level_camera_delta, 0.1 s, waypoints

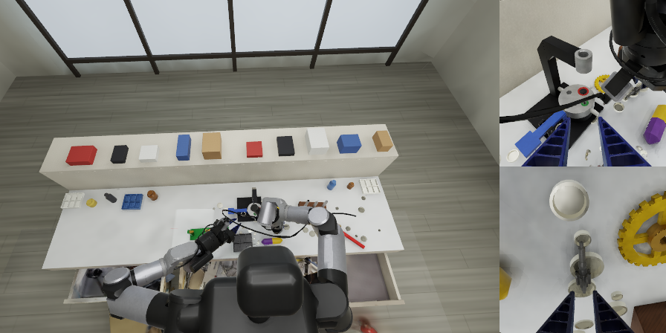R 176 1284 354, 30 95 4, 16 -9 98, 20. L -64 1131 328, 67 38 64, 69 0 -72, 30. Camera 1317, 0 87 49, 100 0 0

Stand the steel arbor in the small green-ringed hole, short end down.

R475504503505498504499 L500499501500500500501
